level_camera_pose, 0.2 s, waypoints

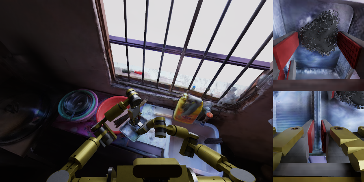R 15 1058 441, -35 92 19, 64 9 76, 10. L 1 1063 523, 11 99 -9, 59 1 81, 60. Camera 1396, 0 78 62, 100 0 0
R504764360465592519564509576010 L500766381511599491559501581060

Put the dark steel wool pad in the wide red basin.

R504764360465592519564509576000 L500766381511599491559501581021
